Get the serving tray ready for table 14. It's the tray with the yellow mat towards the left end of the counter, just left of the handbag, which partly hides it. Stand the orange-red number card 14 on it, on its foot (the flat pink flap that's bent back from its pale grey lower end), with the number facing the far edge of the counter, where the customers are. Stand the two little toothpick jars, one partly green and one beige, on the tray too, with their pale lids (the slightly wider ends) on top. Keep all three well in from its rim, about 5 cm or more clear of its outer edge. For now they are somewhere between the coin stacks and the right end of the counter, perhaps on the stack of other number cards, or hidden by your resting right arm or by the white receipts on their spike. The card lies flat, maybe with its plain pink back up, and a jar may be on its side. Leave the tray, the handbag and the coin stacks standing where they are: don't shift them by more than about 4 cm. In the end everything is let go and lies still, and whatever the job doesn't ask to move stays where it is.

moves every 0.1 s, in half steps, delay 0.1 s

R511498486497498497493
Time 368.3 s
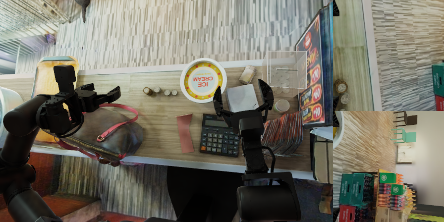C570 R507655297488525596599500512105e518686176 L390660301508584554599501484105e327625218

R523496472494496497493
R543488452492494494482
R554486441490492493484e558486499
R560482444493494490479e572480488
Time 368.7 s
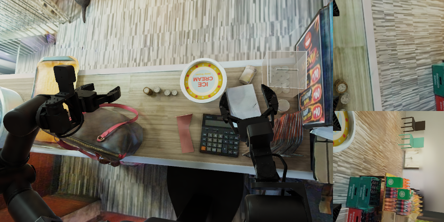C570 R511655288482532593598499520091e524684176 L390660301508584554599501484105e327625218

R566486453493498490486
R559496451489498491483
R561506451486502491488
R569524447479504490484e601434446
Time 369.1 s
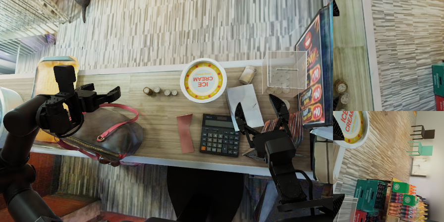C570 R519654278480539590597495524071e540677171 L390660301508584554599501484105e327625218

R569542447472508488489e593428443
R556574454463514488490
R546594461459518487495
R534612472455520488500e588388464
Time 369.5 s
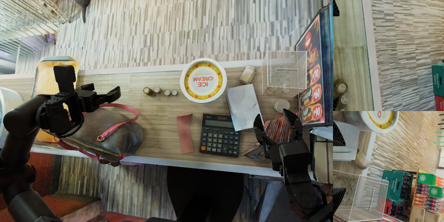C570 R531665269492559580598491516058e558662164 L390660301508584554599501484105e327625218

R529620478452524488500e588380493
R533600499458524491500
R538566525469522494500
R538534533482516496500
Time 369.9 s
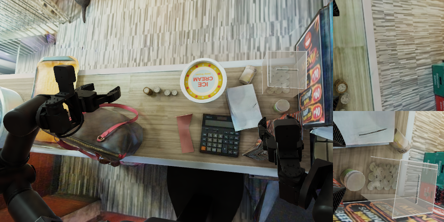C570 R538683270509578562599488501058e571643165 L390660301508584554599501484105e327625218

R527520527489510497500
R513508513493506498500
R506502503
hold
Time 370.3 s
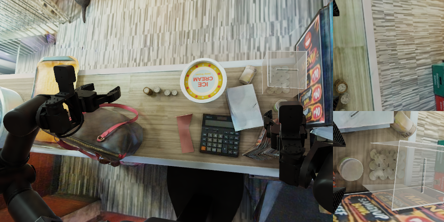C570 R541685273513581557599486497058e575635172 L390660301508584554599501484105e327625218

hold
hold
R504512510
R508522520
R510528524
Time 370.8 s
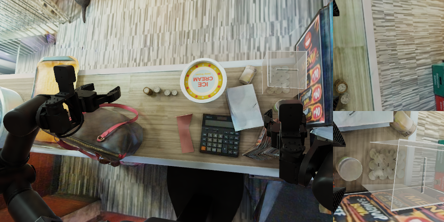C570 R542687275513581557599486497058e576635173 L390660301508584554599501484105e327625218

R510530524
R508528520
R505526517
R504524516e500504508
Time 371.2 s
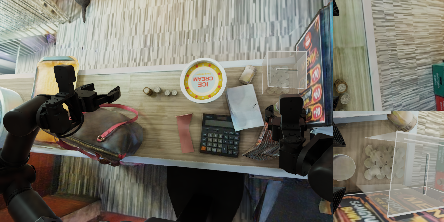C570 R544693280513581557599486497058e576633176 L390660301508584554599501484105e327625218

R504522516e497506508
R503520514
R501518513
R501510507503500500494
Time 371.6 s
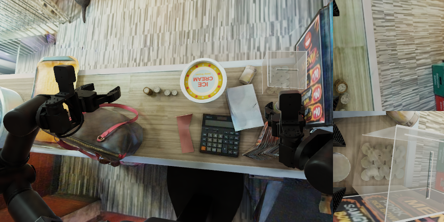C570 R544697283513581557599486497058e576634178 L390660301508584554599501484105e327625218

R500502503503500500494
R499502499500500500487
R496500499499500501487
R497500500500500500487
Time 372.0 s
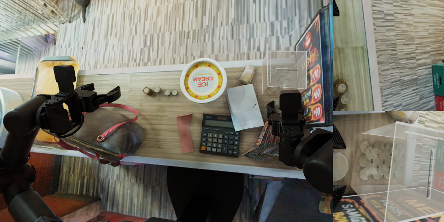C570 R544697283513581557599487497046e576634178 L390660301508584554599501484105e327625218

R501498501500500500487
R500500500500500500487
R500500500500500500494
R500500500500500500494
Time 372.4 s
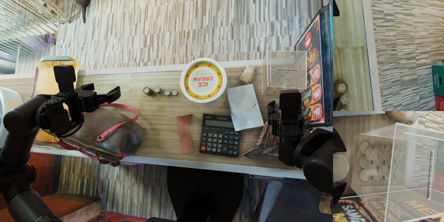C570 R545697283513581557599486496043e576634178 L390660301508584554599501484105e327625218

R500500500500498500494
R500500500500498500504
hold
hold
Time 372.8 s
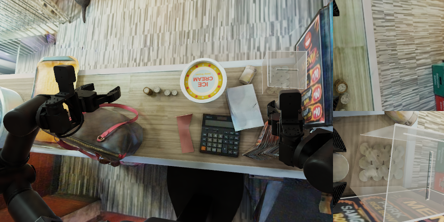C570 R544697283513581558599487497043e576633178 L390660301508584554599501484105e327625218

R499484499
R496466499
R490430501
R486406503
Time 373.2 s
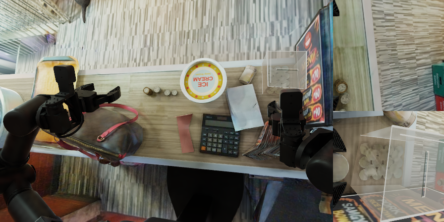C570 R543691282512582556599487497043e576631178 L390660301508584554599501484105e327625218

R482408476497484506500
R474426442493470513500
R459444417491460520500
R447454412493454521500
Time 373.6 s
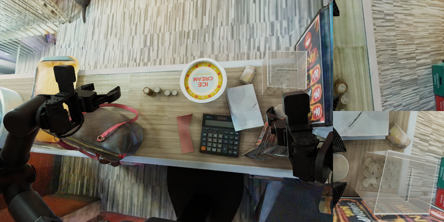C570 R537676271495585552598495518043e576631177 L390660301508584554599501484105e327625218

R416466440506454511500
R386476469518456504500
R362486487527454499500e491524506
R360490497530458496500e497510511
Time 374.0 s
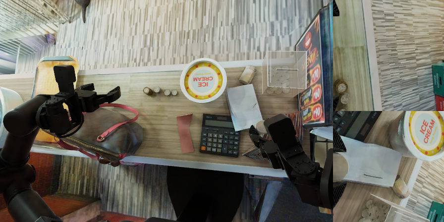C570 R516671263474579555588497547043e574638176 L390660301508584554599501484105e327625218

R364492493527462496500
R369496494525462497500
R390496496523468497500
R405496495516474499500e508470534
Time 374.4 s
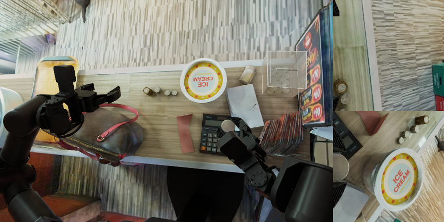C570 R492670263462570561574483565043e574639181 L390660301508584554599501484105e327625218

R422498498511478497500e509460541
R436502498507480496500
R425500503506480497500
R415498513507478499500
